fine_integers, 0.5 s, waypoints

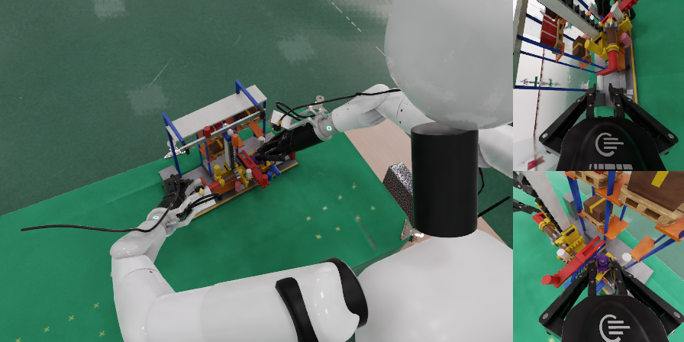R 615 -7 99, 43 58 -69, 80 -60 0, 26. L 579 228 117, 65 -49 -58, -70 -8 -71, 30. Camera -133 351 1196, 52 -24 -82, -42 -91 0
61541,-690,9931,-23275,-11612,-9952,2554,57928,22780,11744,-17235,19919,-13192,2976

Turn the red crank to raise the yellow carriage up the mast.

59277,-3874,13092,-23372,-10961,-10662,3130,58500,22045,11234,-17363,19917,-13406,0
